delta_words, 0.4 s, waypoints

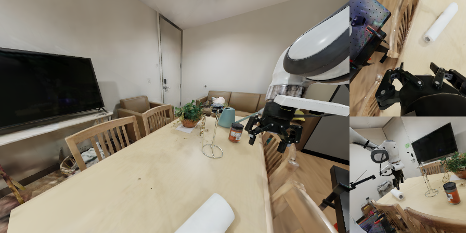R 325 241 286, -21 95 -24, -95 -13 30, 88. Camera 438, 0 37 93, 100 1 0

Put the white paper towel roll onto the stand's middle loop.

R left 29 down 11 near 33 tipnear 14 cw 14
